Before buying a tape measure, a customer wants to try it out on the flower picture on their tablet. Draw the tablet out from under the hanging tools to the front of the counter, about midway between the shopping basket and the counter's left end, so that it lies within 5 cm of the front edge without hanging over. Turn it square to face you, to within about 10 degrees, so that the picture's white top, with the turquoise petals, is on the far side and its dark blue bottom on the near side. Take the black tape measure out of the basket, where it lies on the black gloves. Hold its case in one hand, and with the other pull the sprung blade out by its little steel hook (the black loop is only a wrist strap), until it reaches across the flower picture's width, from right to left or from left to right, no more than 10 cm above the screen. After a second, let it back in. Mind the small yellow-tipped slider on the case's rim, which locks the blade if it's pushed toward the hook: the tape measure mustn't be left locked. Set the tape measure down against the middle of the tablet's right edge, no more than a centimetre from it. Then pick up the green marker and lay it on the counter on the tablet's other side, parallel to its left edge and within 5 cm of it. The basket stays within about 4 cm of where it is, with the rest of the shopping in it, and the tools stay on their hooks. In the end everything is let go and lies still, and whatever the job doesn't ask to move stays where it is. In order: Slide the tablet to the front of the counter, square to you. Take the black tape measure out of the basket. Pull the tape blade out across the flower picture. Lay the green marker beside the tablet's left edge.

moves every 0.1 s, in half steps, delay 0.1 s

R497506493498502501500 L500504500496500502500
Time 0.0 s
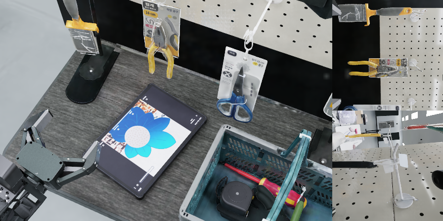C557 R534589374437492578578502563107e550634258 L463680362556485582583502444107e389667250

R491512486496504500500 L499506503494500505500
R480532463489510501480 L495514504486502509490e452492516
R469548444483514502480 L495520507480502514490e434488525
R456568428477518502461e494560436 L497526504474506519482
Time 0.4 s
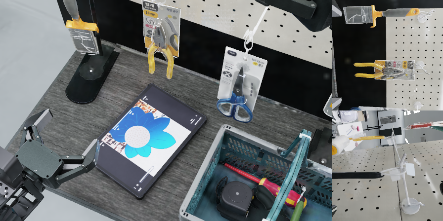C557 R532592371441495580580504559103e550637256 L463682364556491583583501444105e386666251

R451578421472522502472e483562437 L497528504468506522487
R450594433470524501465 L493528508467506523481e451488537
R453600449468526502478 L492524511468504522487e456490552
R454614473462528505477 L495522513469506524481
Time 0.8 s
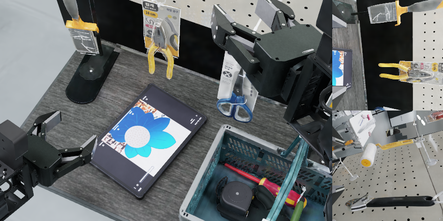C557 R522610356457514589590517540055e544650246 L461691365557523579581500441080e375664257

R458618491461532506486e417540511 L495522513468506522487
R456624506459532507482e408532517 L491518518470504521481
R458634514456532506488 L493522517469504524487
R451634517457532507483 L493522519469504524481
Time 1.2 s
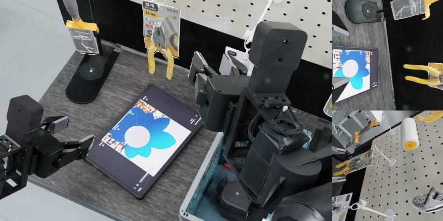C557 R516635355480540590596526509033e528657248 L459699366554552566578498438059e374664268

R452636516456532506488 L493518523470504521487
R456642515453532505483 L492520524468502522481
R455640513455532504488 L493522521468502522487
R461634512460528504484 L497522521468504522481e546484591
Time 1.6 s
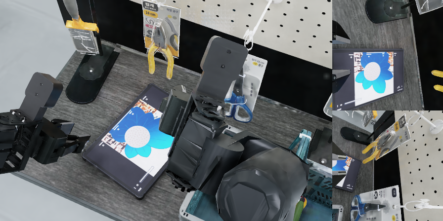C557 R510659358498563578594528479016e520659249 L457705368546573551577497436040e381665281

R468630511464524504490e505488520 L494524520468504522487e545476594
R485624510471520500500 L493524521468504522481
R496622506475516499500 L493524519468502522487
R498616505480514501500 L499520516471502518483
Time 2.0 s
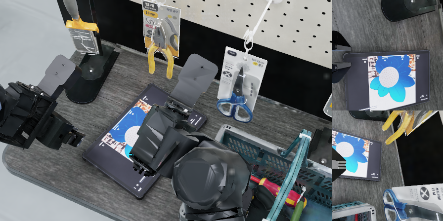C557 R505689361510582557586522453000e520657253 L456712370532591527576493435015e391660301

R502610504484510499500 L485520520476502520489
R505596502487508500500 L493512512485502514500
R505582502488508499500 L495508509491502509500
R504554503493506499500 L497504504
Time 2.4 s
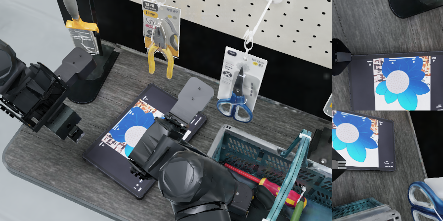C557 R505708362513587548582518445000e520655255 L455715372523596513576491436000e394651315

R503530501495502498500
R501510502e511490510 Le486488511
Re510492506 Le485488510
R504500500 L493502503
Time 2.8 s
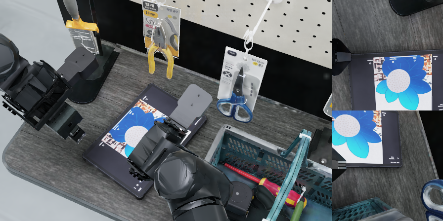C557 R505716362514589544580516442000e521653259 L455715372522597511576490435000e394649318

hold
L504500498
hold
hold
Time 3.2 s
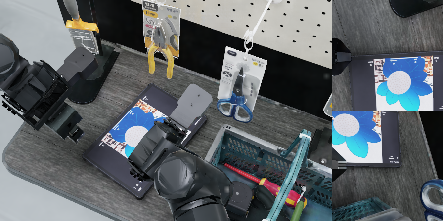C557 R505716362515589544580515442000e521652259 L455716372521597511576491435000e393648318

hold
hold
hold
R503526501502502499500 L501528511
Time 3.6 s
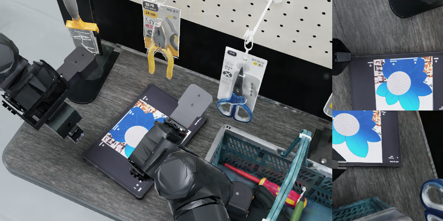C557 R505716362515589544580515442000e521652259 L455716373521597511576491435000e393648318

R505552502504502498500 L501554521
R501544497 L497542512
R500544496502500499500 L498542514
R503554501506500499500e500496504 L502556523e515482517
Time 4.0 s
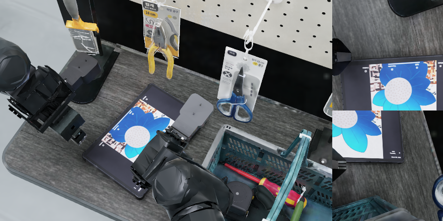C557 R507723363516588545579516441000e520652259 L455724376521597511576491435000e394646320

R502542495e505494506 L497542512e510486515
R503528496 L496526502
R498524505 L506524499
R491520504 L507522492
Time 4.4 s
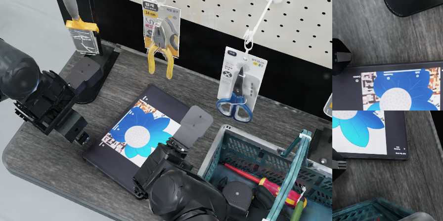C557 R507731362516587547579517441000e520652260 L455731378521597512576491436000e396644322

R500500500500500500500 L500500500
R500500500 L500500500
R502494504
R495496504 L503502496
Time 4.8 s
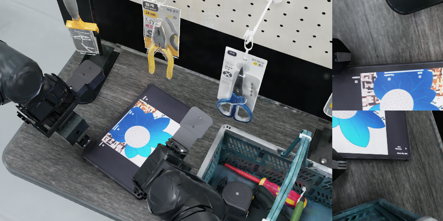C557 R507732363516587547579517441000e521650262 L455733378521597511576491435000e397644322

L501502497
L501502497
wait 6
R500498496497490499500 L501502497
R497494490494478496500
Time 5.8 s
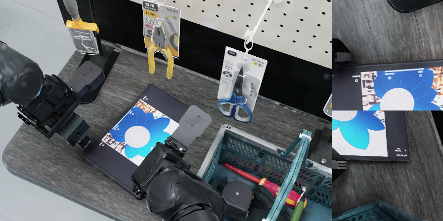C557 R506731363515587547580517442000e521649262 L456733378521597511576491435000e397645322

R501496493492472493500 L499500498
R498502496492470493500 L499500498
R500508496492470493500
R500512496492472493500 L497500499
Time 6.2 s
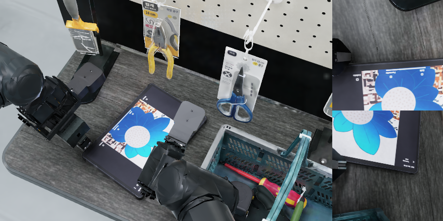C557 R505731361509589544590512458000e524647264 L456733377521597511576491435000e397645322

R498508501495484494500 L501500497
R495504507498494496500 L505500496
R503502510504490489500 L506500475496488497500
R514500511507482479500e506488508 L507500454493478495500
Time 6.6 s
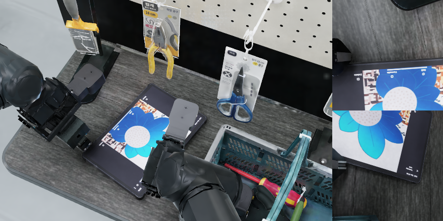C557 R504733362508590543594507468000e523644267 L456733376521597512577491437000e396646320

R510500506509482478500e509492505 L501504437490476494500
R504498503507482479500 L502504426488476494500
R498500501505486482500 L503504423488476494500e471538445
R496500500505488487500 L506504424490476494500e470534443
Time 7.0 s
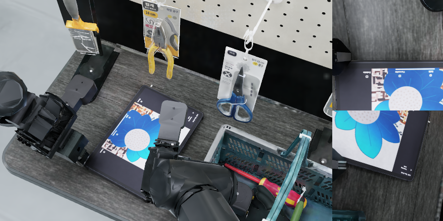C557 R507733363516586548597494478000e524643268 L456733365521597511587487452000e393654311

R492500502505490491500 L504504429491478495500
R494500501504490494500 L508504429490478494500
R493500503504494498500 L514502431490478494500
R491502504504496503500 L516502432490478494500
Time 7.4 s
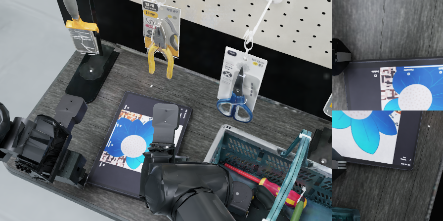C557 R508732363519584551598487483000e524643268 L456733354521597510593483466000e389660301

R487502504503498507500 L518502436490476494500
R484504503503500512500 L519502438491476495500
R484504503501502515500 L513502445490478498500
R487504504500504518500 L514502451492480497500
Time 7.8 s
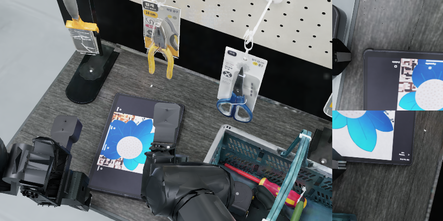C557 R506732365516583554598492484000e525643268 L459734342523597508596479483000e389665288

R488502503502504513500 L509500469495486498500
R492500502 L503500483e481496498
R496500500 L499496498e474492515
R503474501 L491472500
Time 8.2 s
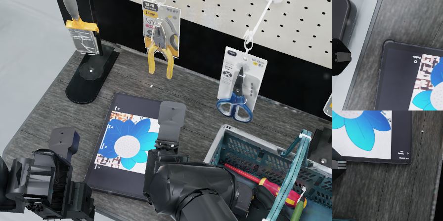C557 R505732366511584554598499482000e525643267 L461734335524597505597477494000e388667281

R505448502 L493446499
R507458505 L494462501
R504484505 L496488502e488496503
L496500500
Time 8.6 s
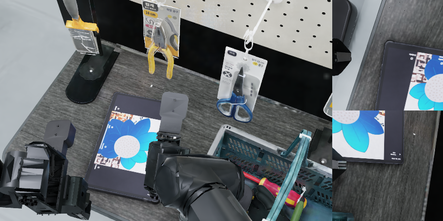C557 R505726366510584554598500482000e529642267 L461727335524597506597477494000e386666282

hold
hold
hold
R503500496499498498500 L494494529504510500500
R503498496 L487492557507520501500
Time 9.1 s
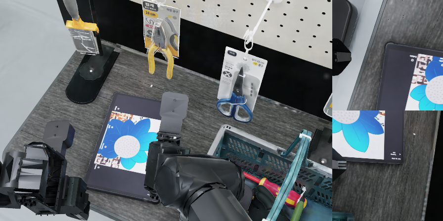C557 R505726366510584554598500482000e530642267 L460727335524597506597477492000e385665284

R505494496498498496500 L482490578508522503500
R505494496 L484490577508520503500
R505496497500498496500 L484494577509520505500
R505502497 L483496575509522505500
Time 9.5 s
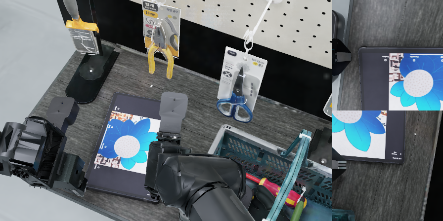C557 R506725365510584553599499483000e531641266 L458725347524597507595478478000e384661295

R503504496499498494500 L484496577508524503500
R503502496 L487496551506514504500
R502518499 L491514533504506503500
R500536500 L493540521503508501500
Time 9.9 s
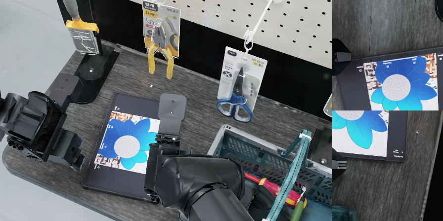C557 R507725364513584553599496483000e531641266 L455725360523597509591481464000e386655308

R496542497 L494540514502506504500
R491538495 L500532504
R489522501 L508520498
R487512502 L507510497
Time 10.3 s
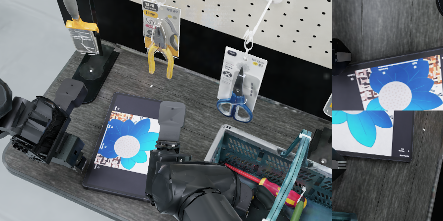C557 R507732365513584553599495484000e526643267 L455732363523597509590482460000e388654310

R493504503 L511502477496488497500
R502502504502500499500 L513502454494478496500
R504502503502502499500 L513506434492476497500
R499502498501504502500 L514506427489478496500
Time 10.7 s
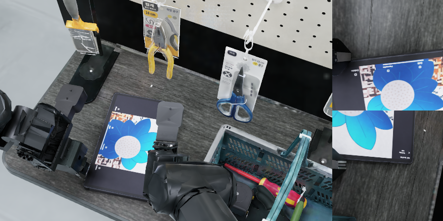C557 R506733365513584553598495483000e524643268 L457732360523597510593482468000e388656306

R494502496500502504500 L514506427489478496500
R488502497502502508500 L516506428489478496500
R484502499500500509500 L520506431491480495500
R479502499498500510500 L520504439493484495500
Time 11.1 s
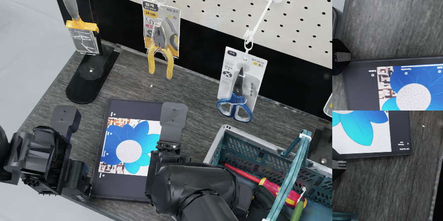C557 R507733365513584553598497481000e525643267 L459733345522597508597479487000e387663292

R479502499498500510500 L518502454494488496500
R483498502501498506500 L508498476496494497500
R489496501 L502494490e486496502
R495472503e523486502 L496470495e478492506
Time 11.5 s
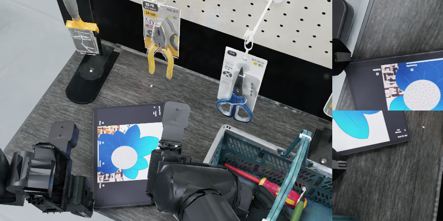C557 R506733365511584553598500480000e526643267 L461733338523597506597477495000e387665285

R499448503e540480501 L494446496
R503458507 L496462500
R504484505 L496490502
L495504498
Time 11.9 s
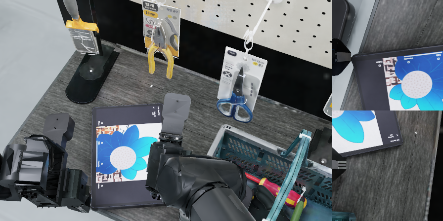C557 R506726366509584553598501481000e530641267 L461726338524597507597476495000e384665286

L496502497
hold
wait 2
R497500495496502500500 L500500513503506501500
R495500489494502501500 L501498526507512501500
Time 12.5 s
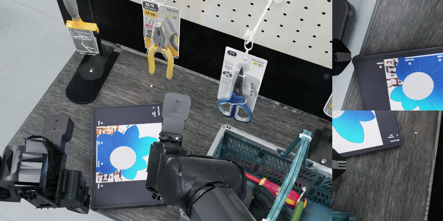C557 R506726365509585552598501481000e530641267 L460726338524597506597477494000e384664287

R483494479490504503500 L504494560517526503500
R476494469486508502500 L508492581522536505500
R470494461481508502500 L507486603528542507500
R465496455479508503500 L510486608529546506500
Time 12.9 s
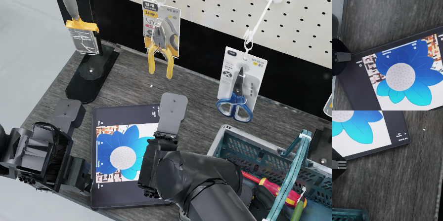C557 R503725360511589544597499476000e530640267 L461726350524596513594481471000e385660298

R464496457480508505500 L509486611529546506500
R465500455480508505500 L511488610529546506500
R469504453482508504500 L513492609528542507500
R470508452484506503500 L516496608526538508500
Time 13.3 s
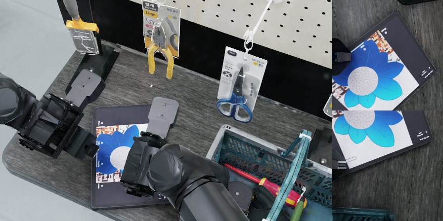C557 R498725351512595530595497470000e529642267 L463725371527593525579493439000e388650314

R476514450486506502500 L519500609523534507500
R478516449487506504500 L521504608522534505500
R481516451487506504500 L519504600520530506500
R483514455487506502500e505506491 L516506590519528507500
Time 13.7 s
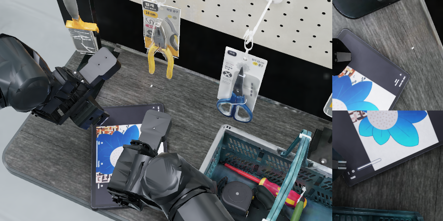C557 R493727341511598519594496467000e528645264 L467725393532589532561507421000e396641325

R485510469492504502500e505500497 L513502565513520505500
R494508478496500500500 L506502544508512503500
R500504491 L504500522504506500500
R498504496 L501500506
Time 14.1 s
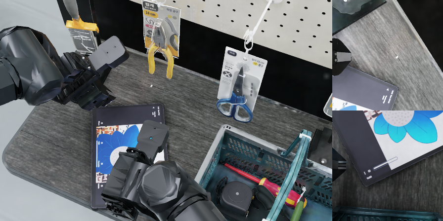C557 R491728336510599514593495465000e529645263 L469726404534587535551514415000e405637328

R498504496
R498504496
R498504496
R498504496
R498502496
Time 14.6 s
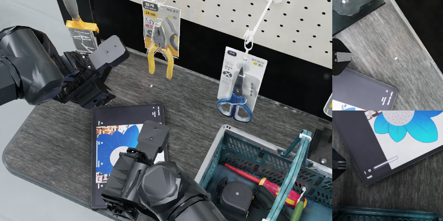C557 R491728335510599514593495464000e529645263 L469726405534587535550515415000e406637328

hold
hold
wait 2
R499512498 L499510516497494499500
R500522496 L495520531497488499500
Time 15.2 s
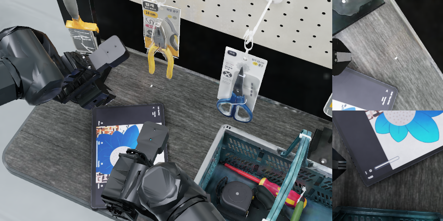C557 R491728335510599513593495464000e529646263 L469726405534587535550515415000e406637328

R499530498 L497524521498490501500
R497530504 L499526503
R497518508 L501518493
R498506510 L500508491
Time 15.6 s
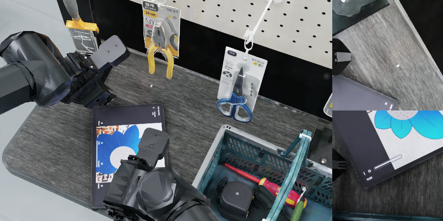C557 R491734335510599513593495464000e527646263 L468731408532587536555514417000e415637327

R512498512503506496500 L481504478496502502500
R525496510505512496500 L458502467491504504500
R528498511505512497500 L444502462490504507500
R529498515507510497500e515494499 L446504457488502508500
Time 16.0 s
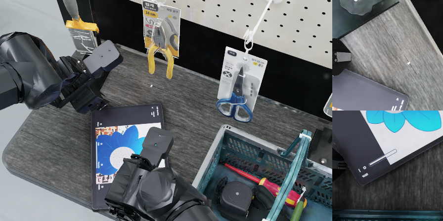C557 R494734336513598514591494460000e527646263 L463732404531589533553513416000e407638327

R527496520509508496500e512492503 L448506452487502506500
R526496523508504494500 L450506451489502505500
R523496525509502496500 L453506449489502505500
R520496528509500496500 L458506449489502505500
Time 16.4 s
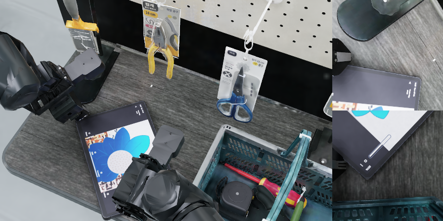C557 R499734339516597518589493455000e529646263 L452732396527593526552509415000e394638327

R517496530510498497500 L462504449489502505500
R500500500500500500500 L500500500500500500500
R500500500500500500500 L500500500500500500500
R496506491 L497498495
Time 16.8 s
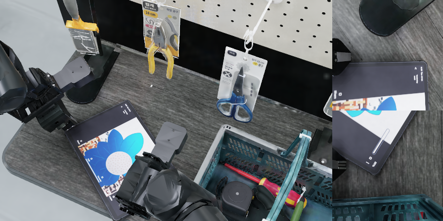C557 R500734341517596521589494455000e529645263 L447733391524594523551507414000e388637326

R494502492 L490500494
R497502495
hold
hold
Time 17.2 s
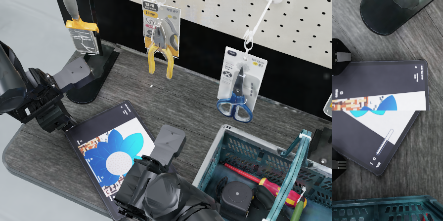C557 R499734340517596521589494455000e530646262 L446733390524594522551507414000e388637326

hold
R502498504507506497500 L501500502
R505496506515510495500 L504500503
R500498504517512494500 L504500505
R502498504517512494500 L505498506
R499498503518512496500 L503500507
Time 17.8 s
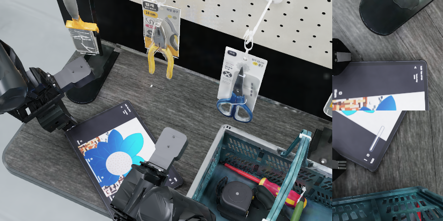C557 R501733342523593530585496448000e530649259 L447733390524594522551507414000e388637326

R503498501517512494500 L505500506
R501498502515512495500 L504500505
R499498503515512495500 L505500506
R498502505498504505500 L493500490497500499500
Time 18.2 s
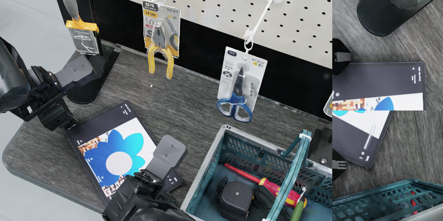C557 R502732343530587539580499440000e529651256 L447733391524594522551507414000e389637326

R495506507480496518500 L483500473
R508494525480494518500 L470502466495500503500
R512494530482492513500 L469504464493500503500
R510494531487490511500 L474502464495500503500
